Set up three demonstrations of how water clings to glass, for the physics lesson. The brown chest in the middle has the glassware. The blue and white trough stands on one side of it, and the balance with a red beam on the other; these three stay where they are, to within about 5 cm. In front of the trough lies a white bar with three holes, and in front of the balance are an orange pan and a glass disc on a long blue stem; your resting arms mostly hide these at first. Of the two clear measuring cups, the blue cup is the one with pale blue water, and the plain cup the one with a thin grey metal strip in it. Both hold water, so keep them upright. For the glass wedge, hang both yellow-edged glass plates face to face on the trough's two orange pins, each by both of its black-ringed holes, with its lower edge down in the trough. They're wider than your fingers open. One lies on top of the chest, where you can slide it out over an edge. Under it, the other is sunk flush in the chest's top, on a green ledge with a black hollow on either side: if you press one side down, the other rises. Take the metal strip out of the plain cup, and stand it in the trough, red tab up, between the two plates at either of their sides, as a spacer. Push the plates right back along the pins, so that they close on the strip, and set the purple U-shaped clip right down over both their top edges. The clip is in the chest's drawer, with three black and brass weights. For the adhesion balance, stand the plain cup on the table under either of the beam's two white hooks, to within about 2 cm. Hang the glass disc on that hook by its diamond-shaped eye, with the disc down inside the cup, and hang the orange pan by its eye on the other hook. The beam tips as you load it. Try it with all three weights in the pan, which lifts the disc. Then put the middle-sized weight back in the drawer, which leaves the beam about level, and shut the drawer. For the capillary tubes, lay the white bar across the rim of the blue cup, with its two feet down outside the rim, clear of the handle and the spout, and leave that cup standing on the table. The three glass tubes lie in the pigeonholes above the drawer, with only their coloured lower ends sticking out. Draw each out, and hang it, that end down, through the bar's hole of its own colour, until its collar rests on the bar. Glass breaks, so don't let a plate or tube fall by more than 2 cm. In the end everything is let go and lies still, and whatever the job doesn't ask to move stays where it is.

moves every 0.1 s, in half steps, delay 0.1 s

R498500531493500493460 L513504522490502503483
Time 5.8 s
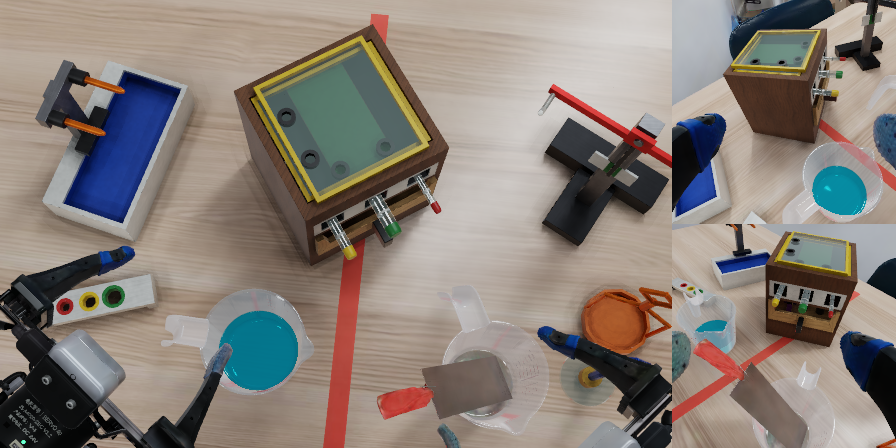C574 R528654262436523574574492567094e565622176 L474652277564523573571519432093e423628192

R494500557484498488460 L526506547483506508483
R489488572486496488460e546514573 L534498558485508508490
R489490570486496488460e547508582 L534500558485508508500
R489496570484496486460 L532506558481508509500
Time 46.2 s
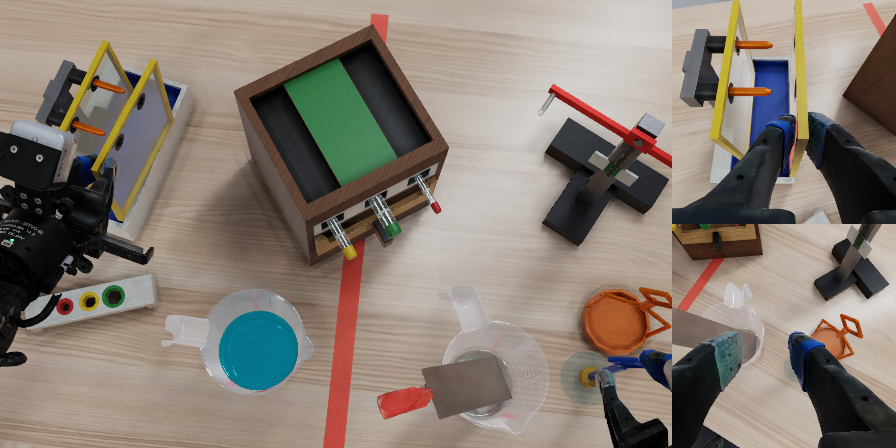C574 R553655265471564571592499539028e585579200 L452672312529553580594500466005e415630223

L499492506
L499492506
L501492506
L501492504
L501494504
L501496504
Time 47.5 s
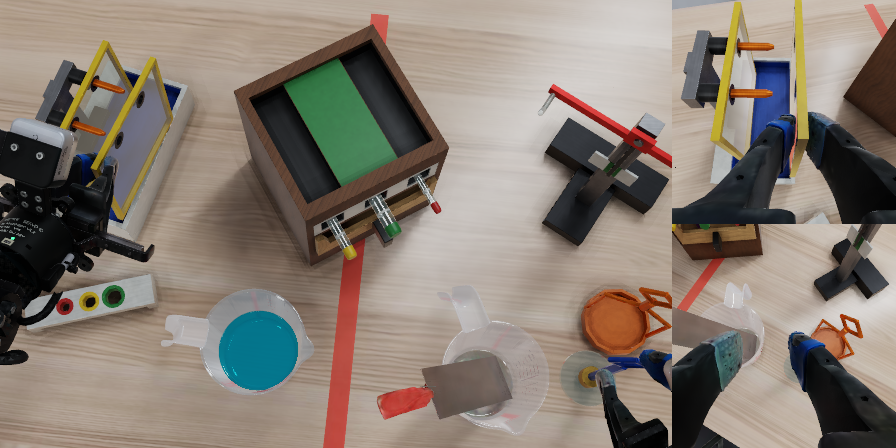C574 R553655265471564571592499539028e585579200 L452671314528548583595501467005e416631223

L493514511517498494496
L494512503508498497496
L496514501
L496512501
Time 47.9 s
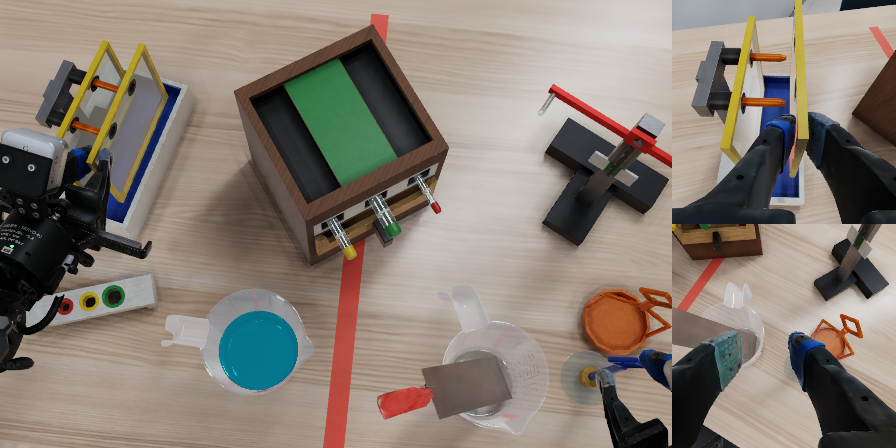C574 R553655265471564571592499539028e585579200 L451673315528543586595500469005e418633223

L494514503
L496510503
L498504502
L502502502
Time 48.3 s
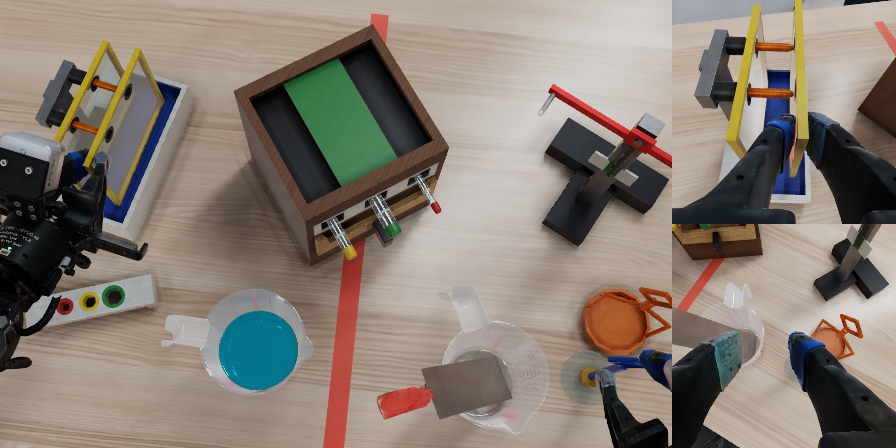C574 R553655265471564571592499539028e585579200 L449676315528544586595500469005e418633223

hold
hold
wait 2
L497500504502502500496
L491502507
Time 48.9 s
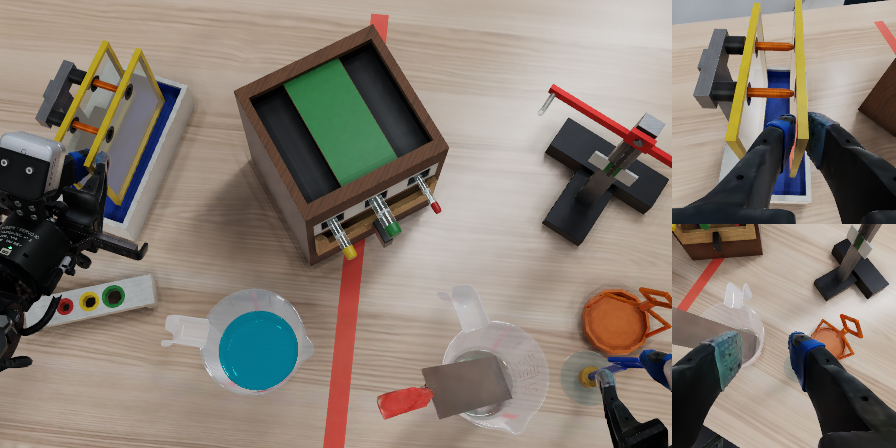C574 R553655265471564571592499539028e585579200 L449676315529543586595500468005e418633223

L487502506
L483502506
L481502507
L477500507
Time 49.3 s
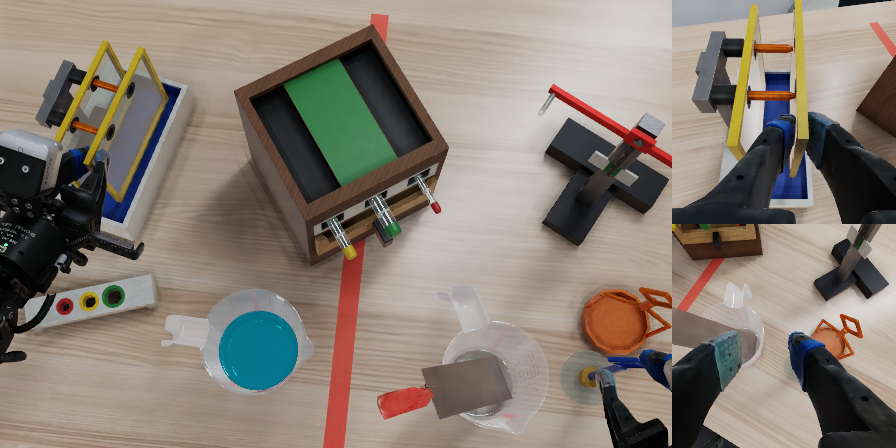C574 R553655265471564571592499539028e585579200 L449676316532542585594499465005e418633224

L479500507
L479500507501496504496
L479500507501494504496
L478498505501494504496
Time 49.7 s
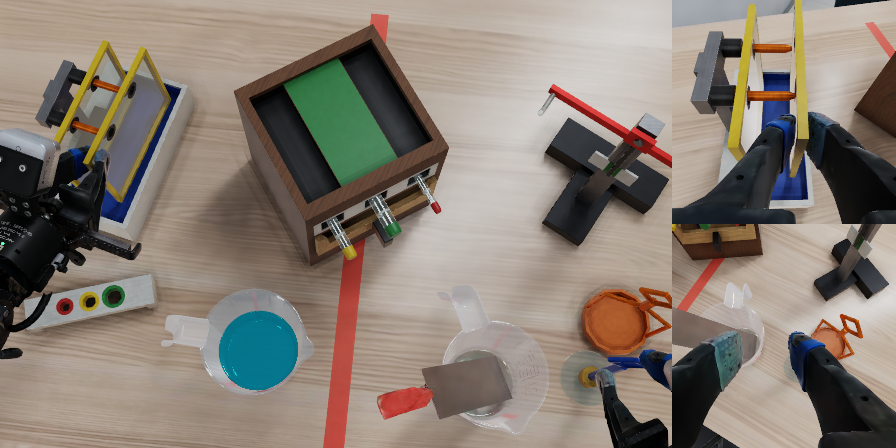C574 R553655265471564571592499539028e585579200 L449676316533542584593498464005e418633224

L478498505501494504496
L478498505501494504496
L482500504501494504496
L488500504
